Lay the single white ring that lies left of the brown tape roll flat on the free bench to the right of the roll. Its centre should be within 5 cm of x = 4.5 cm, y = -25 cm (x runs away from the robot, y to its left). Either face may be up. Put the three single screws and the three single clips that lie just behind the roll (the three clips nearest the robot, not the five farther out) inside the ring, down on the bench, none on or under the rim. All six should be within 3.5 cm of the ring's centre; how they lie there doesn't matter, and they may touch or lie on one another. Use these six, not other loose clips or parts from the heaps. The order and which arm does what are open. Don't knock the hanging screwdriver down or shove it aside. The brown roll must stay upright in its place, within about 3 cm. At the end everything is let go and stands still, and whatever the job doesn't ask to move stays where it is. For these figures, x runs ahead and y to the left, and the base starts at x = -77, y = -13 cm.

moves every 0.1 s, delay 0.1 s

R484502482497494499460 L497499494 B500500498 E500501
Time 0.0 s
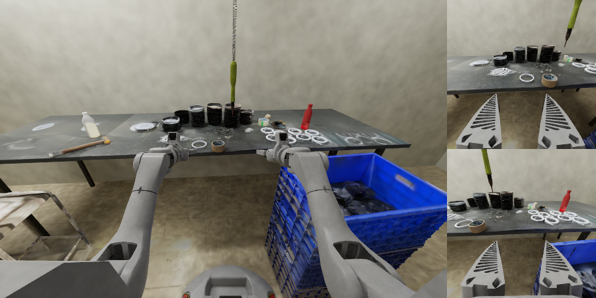C530 R562613440497544590600499504119e556592282 L448612439498543590600501502119e439592281 E500530

R467503464494489497460 L495497489
R461505456492487497460 L493498485
R461506455492486497460 L494498485
R462506455492486497464 L495499485
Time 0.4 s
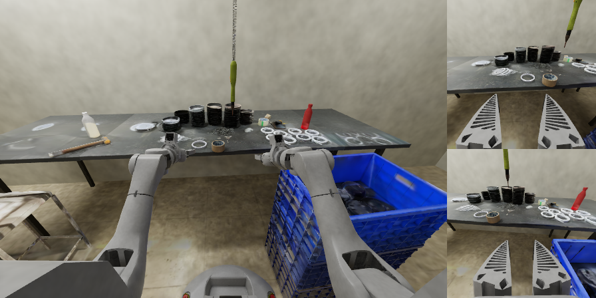C530 R547614424484552584598496522042e560595278 L445610434498543590600501502119e438593278 E500530

R463506455493486496488 L495498485
R462505456493487496500 L494498485
R463506456494486497500 L494498485
R479503473495492498500 L497500490
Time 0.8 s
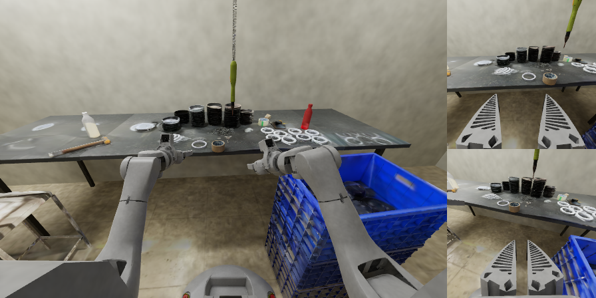C530 R529616406468560574591496542029e568596276 L443609429498543590600501502119e437595273 E500530

R486503474493494495500e560481524 L498500490
R476502465492491494500e558475529 L497498487
R467503452490486493500e554472529 L495498485
R463503445490484493500e546471529 L495498485
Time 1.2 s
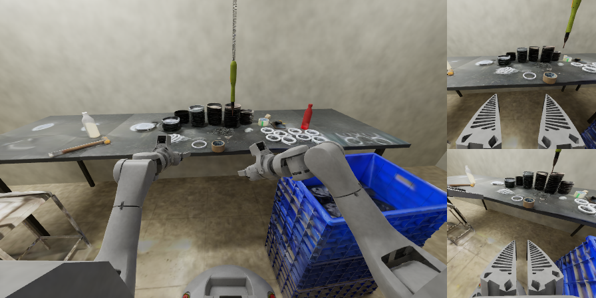C530 R519617396463566565586497552029e582591281 L441608424498543590600501502119e436596270 E500530

R462503443490483493500e535471529 L495498485
R463503446491484493500e523473529 L495498485
R467500456493486494500e511477528 L495498485
R469496466495487496500 L495498485
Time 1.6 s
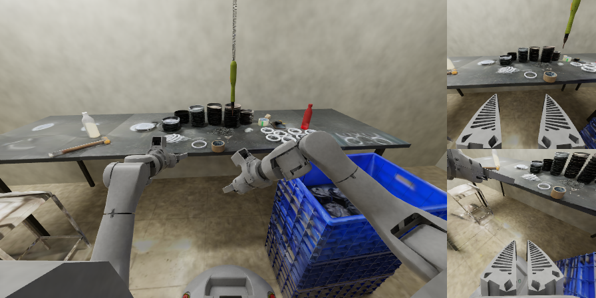C530 R502621372455577545571500571029e590584289 L439607419498543590600501502119e435597266 E500530

R482495484498493498500 L497500491
R494496498 L500501496
R500499501e503496503 L502500499
Re504497502 L501500499
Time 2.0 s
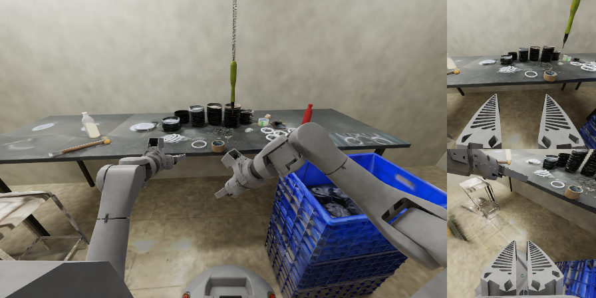C530 R497620368454579541567500575029e590581294 L438607416498543590600501502119e434597264 E500530

hold
R498499498
R498499498
hold
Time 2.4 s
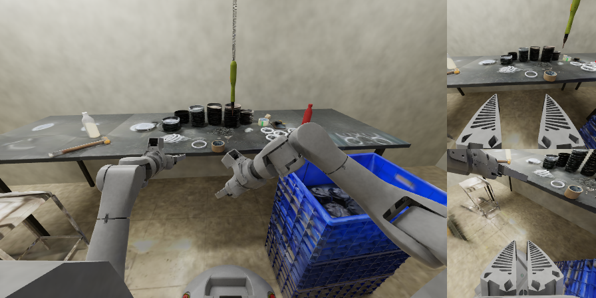C530 R497620368454579541567500575029e592579294 L438607416498543590600501502119e434597263 E500530

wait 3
Re511491504
Re522481508
R503496505e526475510
R504495507e525472511
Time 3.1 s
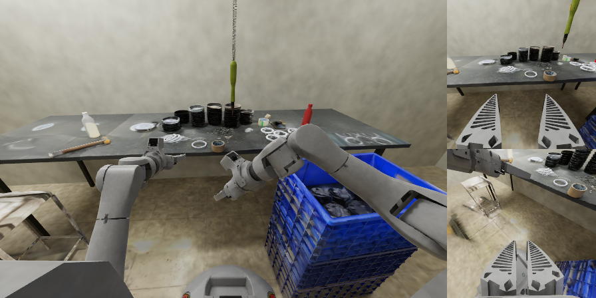C530 R496621366454579540566501575029e597574296 L438607416498543590600501502119e434597263 E500530

R504494507e523471510
R504493508e521469510
R503493507e519468511
R502491508e517466511
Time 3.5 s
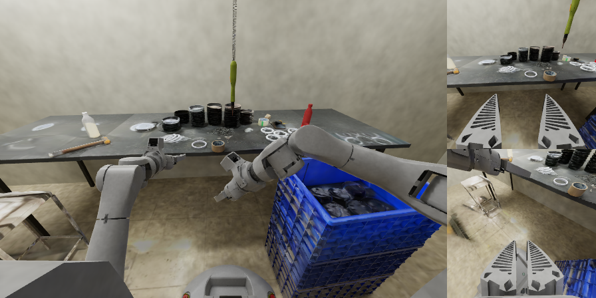C530 R497622366454580539566501575029e606563300 L438607416498543590600501502119e434597263 E500530

R502491509e514465511
R502490510e512464510
R501489509e510463510
R500488510e507462510
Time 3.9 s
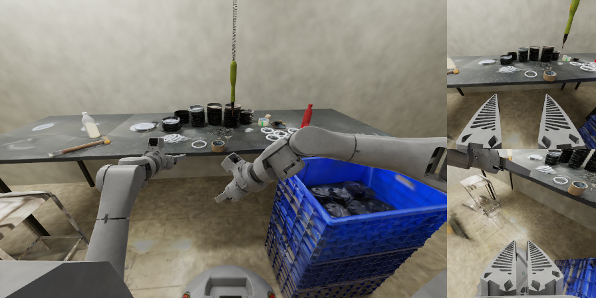C530 R497623365454580539566501575029e611549303 L438607416498543590600501502119e434597263 E500530

R499488510e505462510
R498488510e503462510
R497488508e500462510
R496487508e498461509
